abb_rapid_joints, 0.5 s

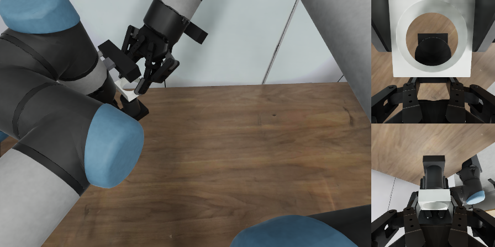R joints -172 -72 67 -56 -52 48, 476 101 382, -46 56 -69, -77 -64 0, 45. L joints -209 -102 109 -102 -92 20, 431 153 298, 6 -7 -100, -76 -64 0, 42. Camera 144 8 756, 51 -2 -86, -4 -100 0
T_ROB_R: MoveAbsJ [-172.2,-71.6,66.8,-56.2,-52.3,47.6], vmax, fine, tool0;
T_ROB_R: g_MoveTo 45.2;
T_ROB_L: MoveAbsJ [-209.4,-102.0,108.6,-101.6,-91.7,20.3], vmax, fine, tool0;
T_ROB_L: g_MoveTo 41.8;

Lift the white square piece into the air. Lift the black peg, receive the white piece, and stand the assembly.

T_ROB_R: MoveAbsJ [-171.6,-72.4,68.5,-57.7,-52.0,48.3], vmax, fine, tool0;
T_ROB_R: g_MoveTo 5.6;
T_ROB_L: g_MoveTo 1.9;
